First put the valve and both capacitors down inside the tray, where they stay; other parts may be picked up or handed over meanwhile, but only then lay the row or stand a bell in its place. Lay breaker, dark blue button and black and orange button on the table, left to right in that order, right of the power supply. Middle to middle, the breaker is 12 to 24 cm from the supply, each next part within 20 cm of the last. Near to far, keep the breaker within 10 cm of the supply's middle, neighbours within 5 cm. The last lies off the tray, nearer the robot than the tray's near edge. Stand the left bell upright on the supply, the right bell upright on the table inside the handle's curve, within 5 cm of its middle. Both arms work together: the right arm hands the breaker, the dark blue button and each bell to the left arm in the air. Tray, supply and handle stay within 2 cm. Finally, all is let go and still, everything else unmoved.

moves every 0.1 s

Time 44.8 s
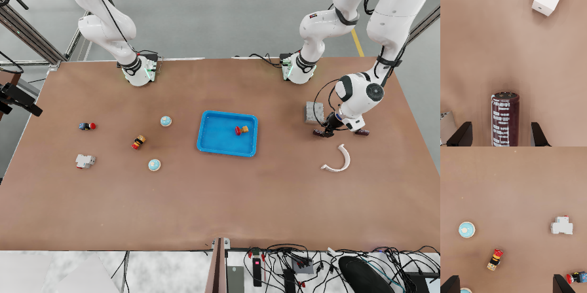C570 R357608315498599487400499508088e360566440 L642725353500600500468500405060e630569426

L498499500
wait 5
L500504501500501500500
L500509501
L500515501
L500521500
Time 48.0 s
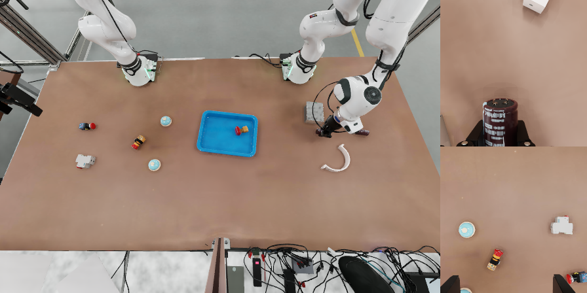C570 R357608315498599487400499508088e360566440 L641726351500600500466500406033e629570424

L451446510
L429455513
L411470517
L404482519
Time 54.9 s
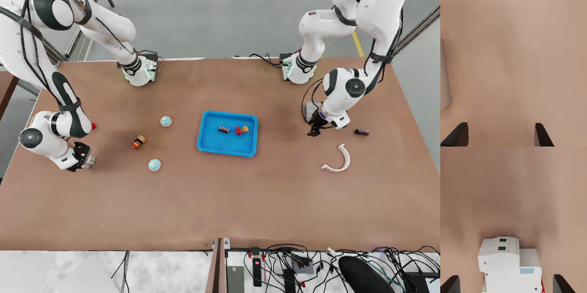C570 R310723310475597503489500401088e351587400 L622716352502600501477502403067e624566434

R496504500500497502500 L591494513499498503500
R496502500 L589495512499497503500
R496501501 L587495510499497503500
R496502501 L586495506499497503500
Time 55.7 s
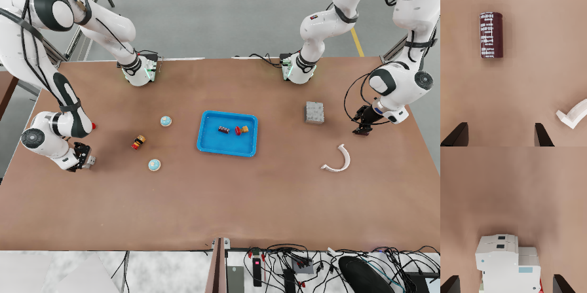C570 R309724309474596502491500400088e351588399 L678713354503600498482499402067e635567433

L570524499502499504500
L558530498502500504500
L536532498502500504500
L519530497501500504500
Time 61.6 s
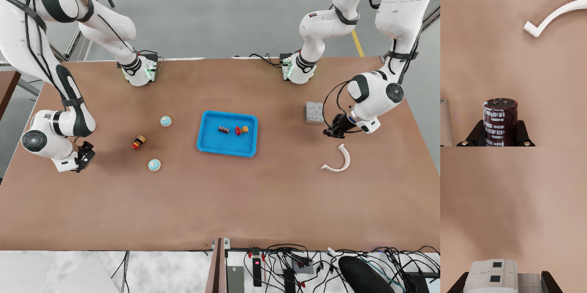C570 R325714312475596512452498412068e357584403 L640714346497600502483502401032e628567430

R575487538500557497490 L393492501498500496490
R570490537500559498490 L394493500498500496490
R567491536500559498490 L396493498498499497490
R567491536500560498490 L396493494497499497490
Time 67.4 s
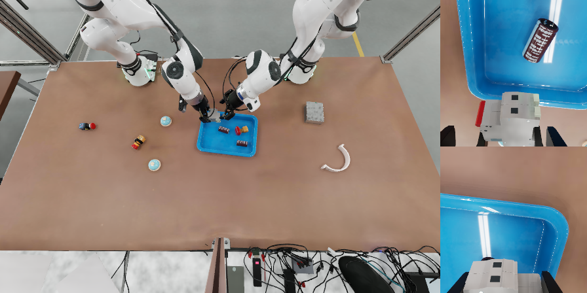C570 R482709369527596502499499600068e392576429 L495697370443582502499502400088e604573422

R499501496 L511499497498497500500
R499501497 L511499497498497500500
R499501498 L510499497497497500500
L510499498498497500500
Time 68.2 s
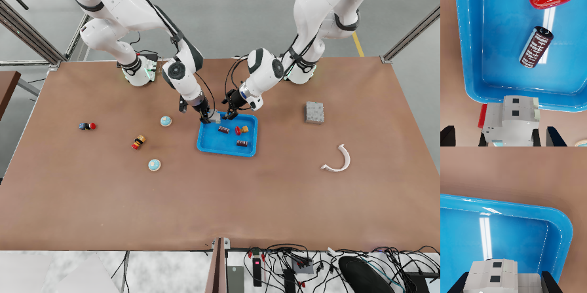C570 R482709368526597501499499600068e392576428 L498697370443582499502500400088e605572425

hold
L498501500
L498501500
L498501500
L498501500
L498501500
L498501500
L498501500
L494504497500501500500
L489508495
L485512493500502500500
L481515492
L480517492
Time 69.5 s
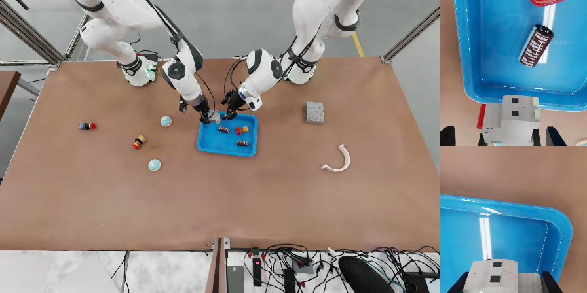C570 R482709368526597501499499600068e392576428 L497698370443582499502500400088e604573423

L480518492500502500500
L481519493
L482518493
L483518493
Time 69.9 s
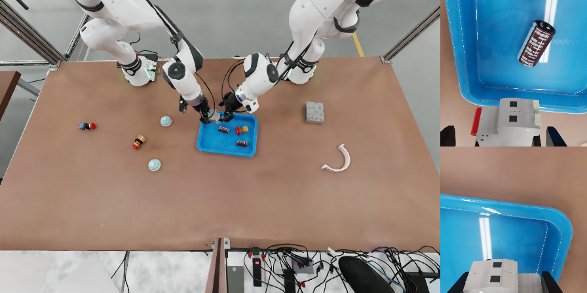C570 R482709368526597501499499600068e392576428 L494702369443582500501500400088e602576419

L483518494
L483518494
L483518494
L485516494
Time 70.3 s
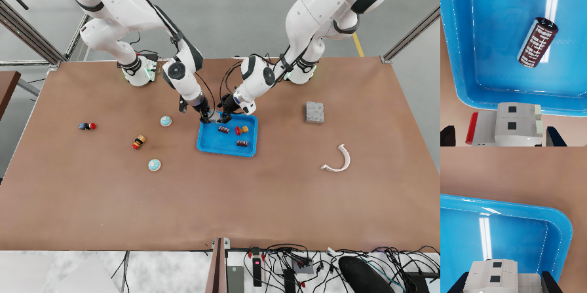C570 R482709368526597501499499600068e392576428 L492705369442582500500500400088e600578416

L486514494
L489511497
L490509499
L492507499
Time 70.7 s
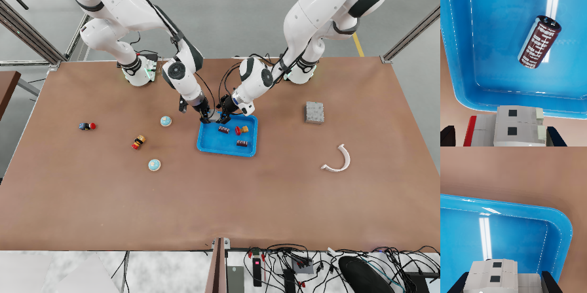C570 R482709368526597501499499600068e392576428 L490707369442582500500501400088e599579414

L492506498
L493506497
L493506497
L493506497
L493506497
L493506497500500500460
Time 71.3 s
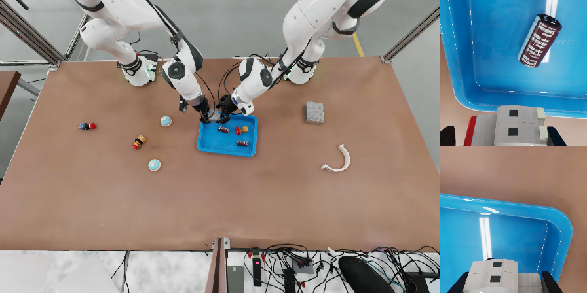C570 R482709368526597501498499600068e392576428 L490707369443582500500500400087e599580414

L494505497500500500460
L496503498500500500460
L498502500501500500460
R502498500 L499501501501500500460
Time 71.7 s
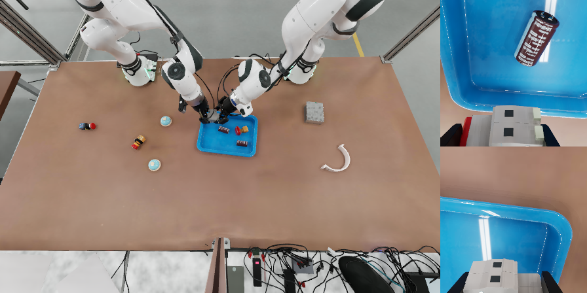C570 R481710368525597501499499600068e392576428 L488708368442582500500500400077e598581412

R503498500 L500501501501500500460
R503498500
R503498500
R503498500
R503498500
R503498500
R503498500
R503498500
R503498500
R503498500
R503498500499499499520
R503498500499499499520
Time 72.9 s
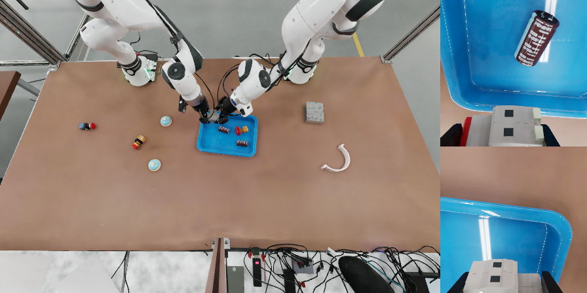C570 R482709368526597501499499600071e392576429 L488708368443582500500500400077e598581412

R502498500499499499520
R499500501500500500512 L499499501
R485505500 L506495498
R475507499502501502500 L514492497
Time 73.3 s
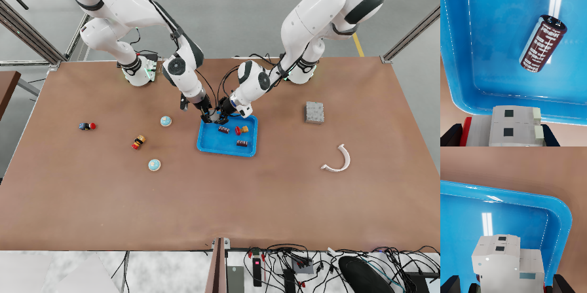C570 R484706368528596499498501600087e391575430 L489710369443582501501502400077e599582411

R462502499502501502500 L534492499498502500490
R452495500502500502500 L554492502498504500490
R431491502502500502482 L580494514498514500490
R415489504502499501482 L599495524498523499490
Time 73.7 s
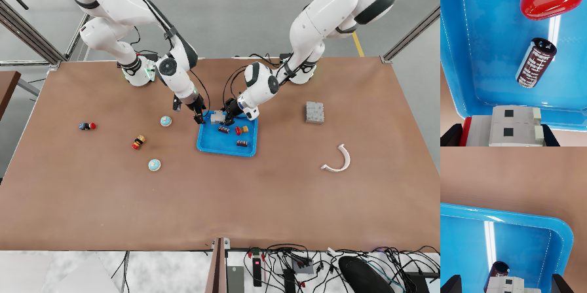C570 R474704366527596499499502600078e386572432 L499710369441581506493502400077e606580410

R400493507503499501485 L611495532498530499490
R392497509 L616496537497534498490
R390502510 L615497542496535497490
R391505511 L613499545495537496490
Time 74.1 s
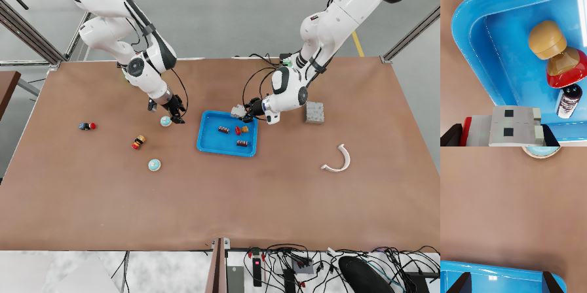C570 R445702364526597499498501600070e373567440 L529710377444578527459503409077e619573418

R394508512 L611501546494538495490
R396509512 L610503544494538496490
R399509512 L609505542495538497490
R400508512 L608507541495538497490
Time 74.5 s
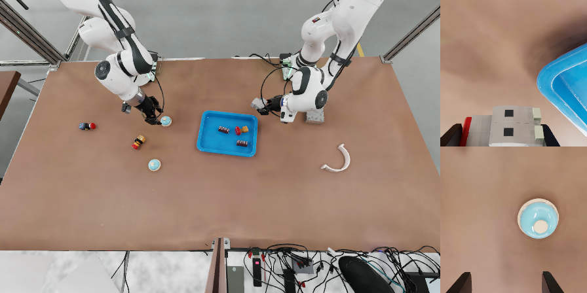C570 R414705364525597500499501600070e363565447 L559712388460580545427501432077e620568429

R402507512 L602515540496536498490
R402507511 L596521539497534499490
R401507511 L575531533498525500490
R402507511 L556538527499517501490
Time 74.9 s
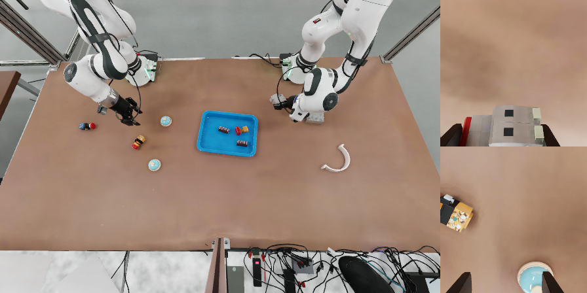C570 R388707364526597500500500600070e357565452 L583717396476582553410502457077e622567431

R402508510 L531538519499509502490
R403508510501497500500 L513537513500505503490
R404508509501497500500 L503531510500503503490
R404509507502497500500 L500526507500501503490
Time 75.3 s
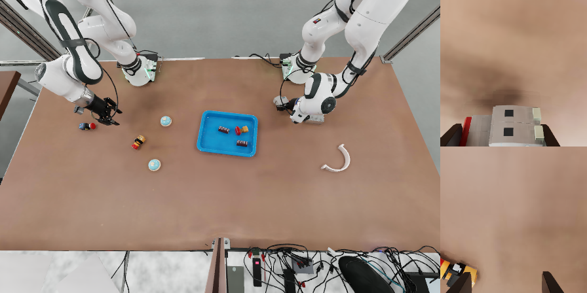C570 R355708365526596498499502600070e352565453 L591728400480582554407501464077e629571422

R402510504502497500500 L499518505
R399513501503497500500 L499513504
R396516501505497501500 L500507502
R395519501505497502500 L500504501
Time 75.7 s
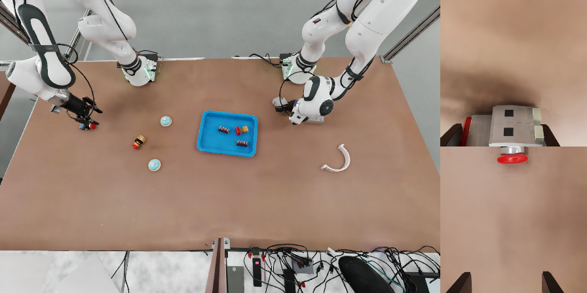C570 R327708365527596496498504600070e349566447 L590732401478581555407500463077e632573417

R397523500505498501500 L501502501
R400527499505498500500 L501501501
R413532499505498500500 L501501502498501500514
R424537499505498500500 L501501502499501499512
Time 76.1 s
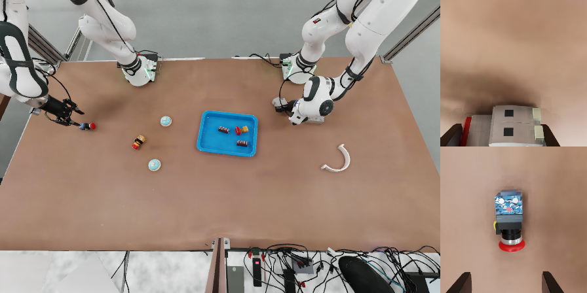C570 R299712365526597498498503600070e347570431 L590732400479581555407500463079e632573417

R447538499504498499500 L501501502499501500512
R465537499504498499500 L502501503499501500506
R480530499503498499500 L502501502
R490523499 L503500503
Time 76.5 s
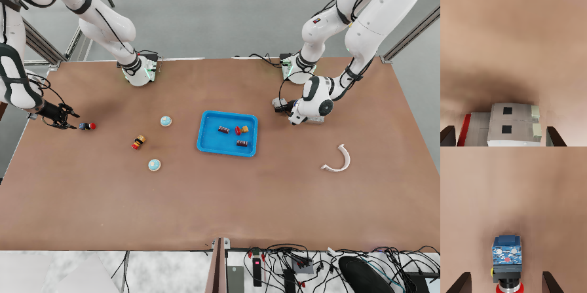C570 R289721365525597501497500600070e344575418 L590732400479581554407500464088e631573417

R494515500 L503500503
R494510501 L502500503
R493508501 L502500502
R493507502 L502499501
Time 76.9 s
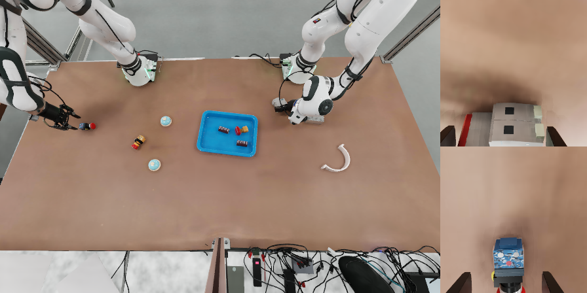C570 R289722364525597502496499600070e344577416 L590732401479581554407500464088e631573417

R493508502 L502499500
R494508502 L502498499
R496507502 L501498499
R499504500 L501498499
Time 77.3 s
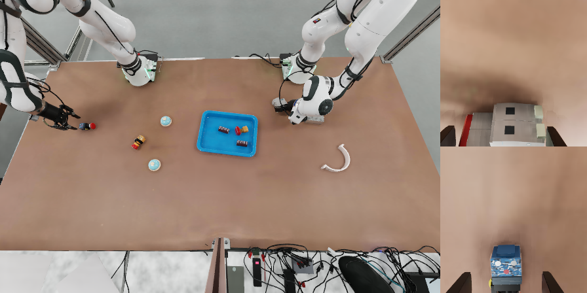C570 R288723365526597501496500600070e343578415 L590732401479581554407500464088e631573417

L501498499
L501498500
R501498500
R501498501
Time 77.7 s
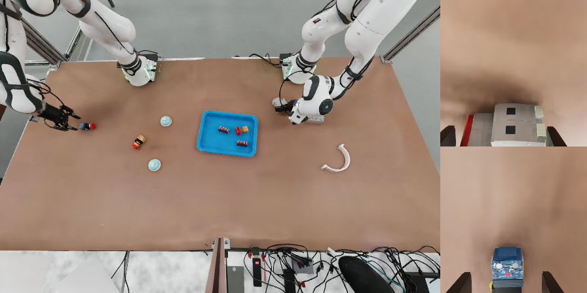C570 R288724365526597502496499600070e343578414 L591732401479582554407500464088e631573417

R501498501
R501498501
R501498501
R501498501
R501498501
R501498501
R499503501 L500494496
R497507501500499499500 L501488492
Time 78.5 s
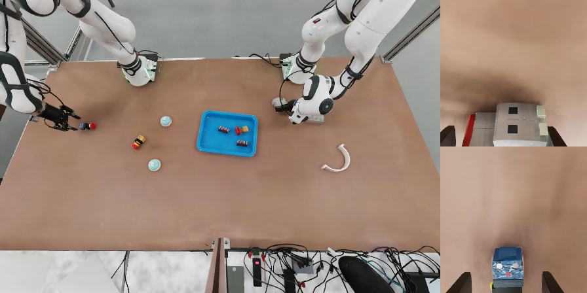C570 R288724365526597502496499600070e343579413 L591732401480582554406500465088e631573418

R496514501 L504476485
R496521501 L506466477
R496526501 L500454467500497500488
R496528499 L494446461500494500488
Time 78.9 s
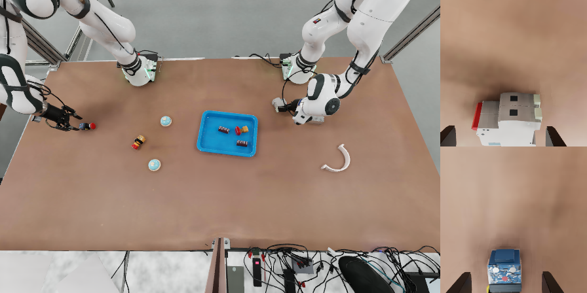C570 R288727365528596501496500600070e342580412 L592723396479582554407500463081e627570424

R494525498 L470446460500485500488
R493521497500498502500 L449449462500478500500
R493515497500498503500 L428460468501471500500
R493510497 L415469473502467499500
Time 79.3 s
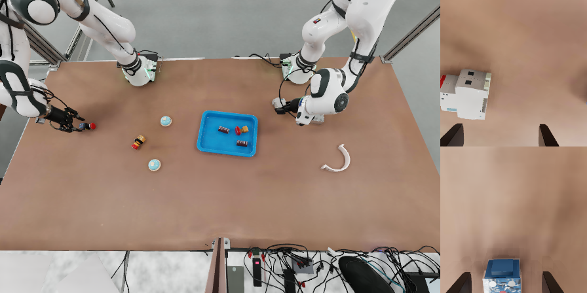C570 R288731366528596502495500600070e341582409 L581711385469582547415498447075e622566433

R493508497 L407477478502465499500
R494507497 L404482479502464499500
R494506498500499502460 L404485479501463499500
R495505498500499501460 L404485479502463499500
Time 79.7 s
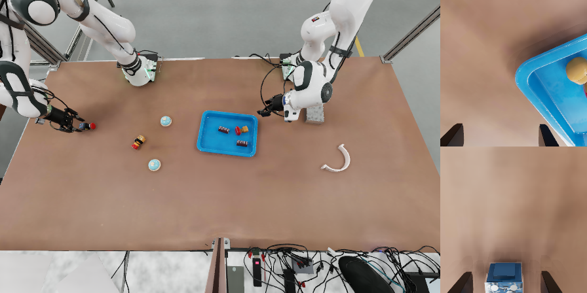C570 R287732365527596501495500600060e341582409 L549705380453582531443499418075e615566437

R496504499500500501460 L403484478502463500500
R497502499500500500460 L401483478502462501500
R499501500500500500463 L399484478503463502500
R500502500500500500463 L397487478504463504500
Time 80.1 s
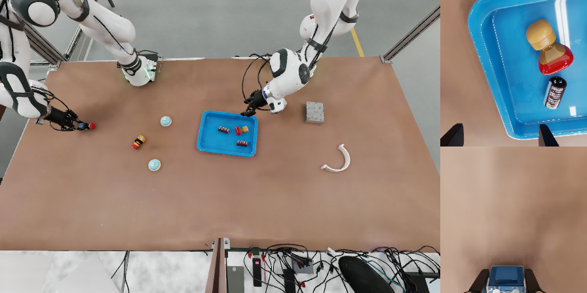C570 R287732365526596501495500600037e340583408 L523699375448585509477496403075e611566438

R500501500500500500463 L405490480506470505500
L414495481507477506500
R500494500 L435501481507485505500
R500487500 L451505480506491504500
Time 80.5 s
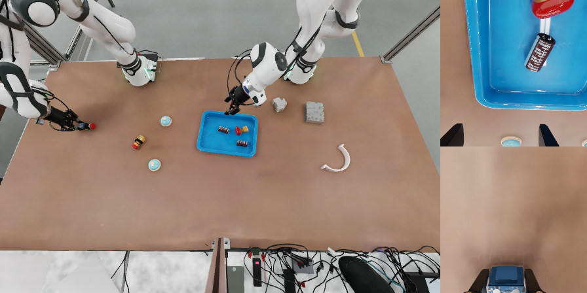C570 R287732365526596501495500600037e340583408 L501695373445583498498496400075e607569431

R500473500 L467508482505494503500
R500460501 L476508484504496502500
R513450503 L482508487504497502500
R527443505 L485507489504497502500
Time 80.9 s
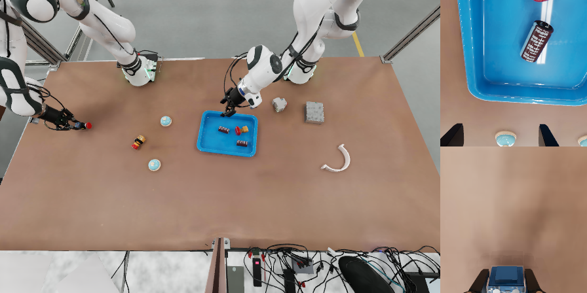C570 R285726363525597501494501600037e342580412 L497695371444583498500497400075e605571427

R555448507 L487507491503497502500
R580455511 L488508491503497501500
R600467515 L488508491503497501500
R608476517 L488508492504498501500
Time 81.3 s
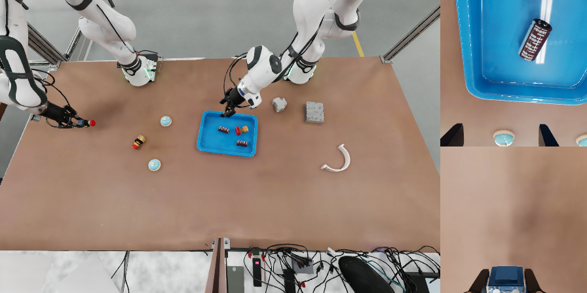C570 R303715362526596502495499600037e348572425 L496695370444583497501498400075e605572426

R610483518 L489508493504498501500
R608487518 L492509496503499501500
R606488517499501500490 L496508499
R603489516 L499506501
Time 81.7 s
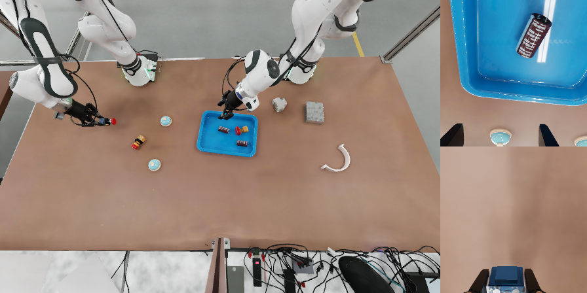C570 R335713363527596502495499600037e352567440 L494697368443582499502500400075e604574422

R600489515 L500502502
R599490515 L501498502
R598490515 L502497501
R599490514499502500490 L502497501
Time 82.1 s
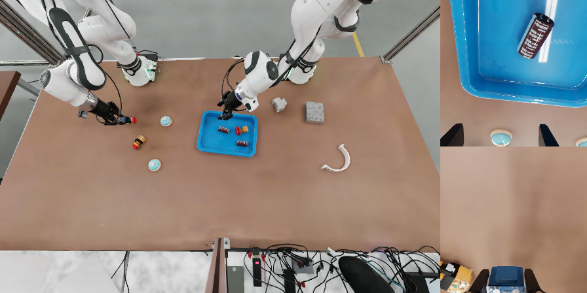C570 R361712364526597503494498600037e355565446 L493698369442582500502501400075e604574420

R599491513498503500490 L503497501
R597491513498503500490 L503497501
R596492513 L503497501
R594492513 L503497501
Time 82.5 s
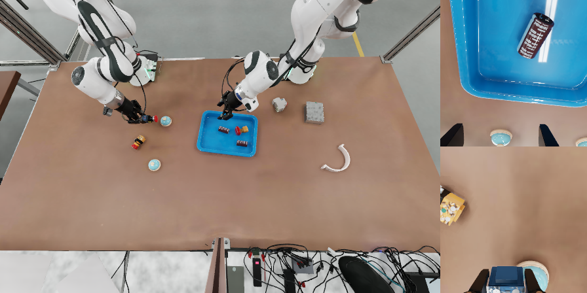C570 R395710366526597502495499600037e361565448 L493697369442582499502501400075e604574421

R593493511 L503497501
R592494507 L503498501
R594496503 L503499502
R595499501501503500490 L503501503
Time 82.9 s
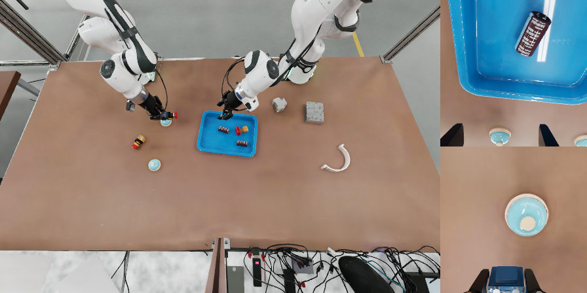C570 R423707369526597500495501600037e367565447 L493696368442582499502500400075e604574421

R596501499501503500490 L503502503
R596502499501503500490 L503502503
R594503498 L502501502
R592502497 L502500502
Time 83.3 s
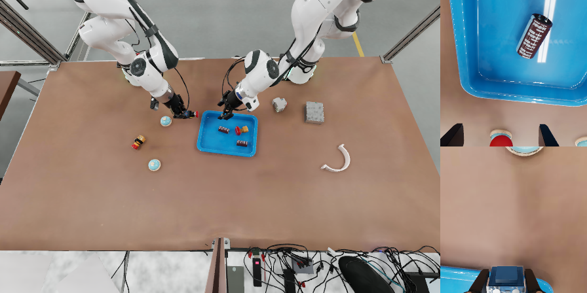C570 R449707371528596501497500600037e375568440 L494697369443582499502500400075e604574421

R581502497
R571502496
R552501496
R538501496
